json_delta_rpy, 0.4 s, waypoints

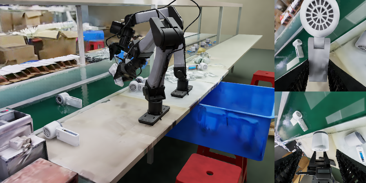R 327 -14 182, 10 50 -86, -44 -75 -49, 87. L 276 62 105, 75 -1 -66, -44 -74 -50, 41. Camera -411 1085 460, 46 -83 -33, -87 -49 0

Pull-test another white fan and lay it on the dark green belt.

{"right": {"position": {"x": 5.3, "y": 9.4, "z": -26.6}, "rotation": {"roll": 0.0, "pitch": 0.0, "yaw": -0.2}, "grip": 0.83}, "left": {"position": {"x": -0.3, "y": -0.5, "z": -1.2}, "rotation": {"roll": 0.2, "pitch": 0.2, "yaw": -0.3}, "grip": 0.00}}
